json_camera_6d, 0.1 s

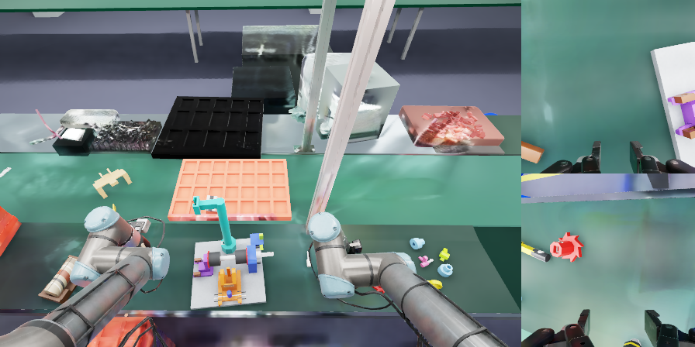R 272 275 929, 38 47 80, -92 30 26, 61. L -352 318 957, 23 65 73, 96 -4 -27, 34. Camera 974, 0 -68 -73
{"right": {"position": [0.272, 0.275, 0.929], "rotation": [0.113, 0.832, -0.543, -0.917, 0.297, 0.265], "gripper": 0.061}, "left": {"position": [-0.352, 0.318, 0.957], "rotation": [0.143, -0.760, 0.633, 0.962, -0.043, -0.269], "gripper": 0.034}}

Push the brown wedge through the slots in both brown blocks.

{"right": {"position": [0.294, 0.274, 0.935], "rotation": [0.026, 0.855, -0.517, -0.916, 0.227, 0.330], "gripper": 0.060}, "left": {"position": [-0.359, 0.318, 0.956], "rotation": [0.066, -0.754, 0.654, 0.974, -0.092, -0.205], "gripper": 0.033}}
